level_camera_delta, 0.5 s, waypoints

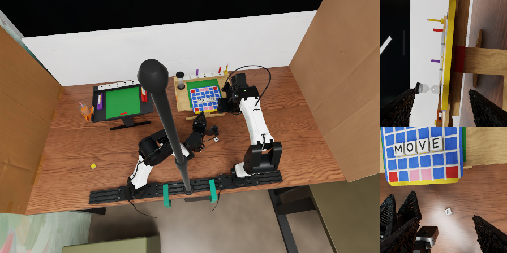R 153 785 524, -22 91 35, 97 19 13, 62. L 44 858 527, 21 -3 98, 3 100 2, 59. Camera 1011, -2 88 48, 100 2 0

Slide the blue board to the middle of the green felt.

R420547509458491470501 L368474464492476453501
